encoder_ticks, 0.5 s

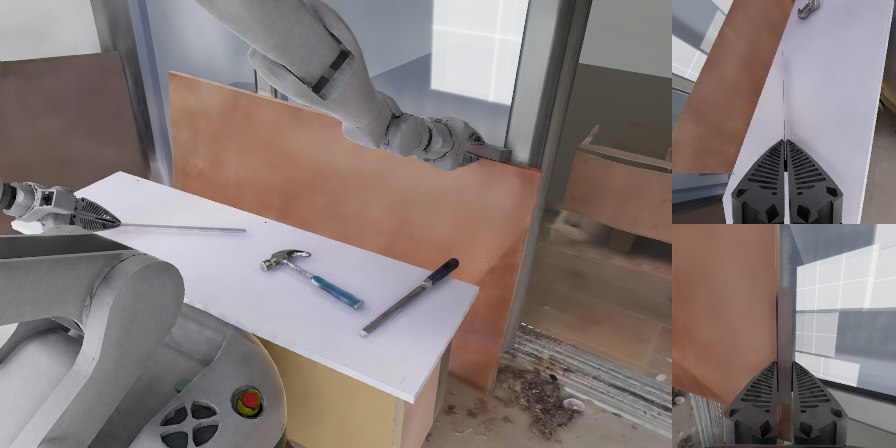R joints -14 -31 -62 -47 -19 -23 -11, 778 -384 257, 90 -20 -39, 39 -5 92, 25. L joints 62 45 37 -54 23 -23 20, 383 352 49, 77 -23 -60, -64 -31 -71, 2. Camera -325 -687 747, 73 43 -52, 51 -86 0
1893,1696,1345,1513,1833,1784,1919,25,2758,2555,2473,1434,2308,1788,2275,2

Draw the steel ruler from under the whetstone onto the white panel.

1894,1697,1341,1513,1827,1788,1920,22,2754,2553,2476,1438,2314,1788,2275,0
